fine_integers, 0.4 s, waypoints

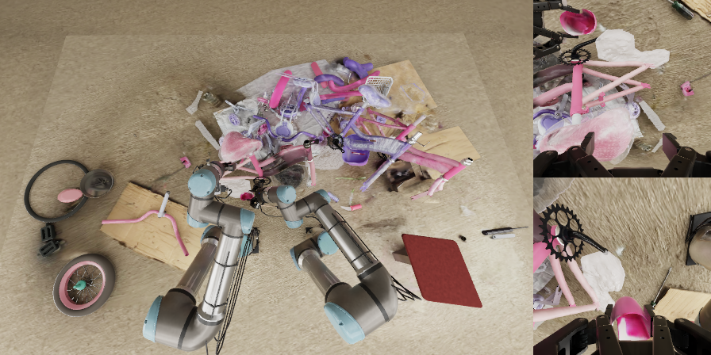R 254 177 233, 11 56 -82, -98 20 0, 44. L 373 298 430, 50 2 -87, -4 100 0, 87. Camera 94 113 1248, 25 -3 -97, -3 -100 2
25447,17719,23319,-16579,20316,5197,4409,37317,29833,42975,-451,26194,158,8703

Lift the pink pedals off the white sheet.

25547,17746,23457,-16568,20306,5154,438,36305,29353,41070,1936,26745,116,8705
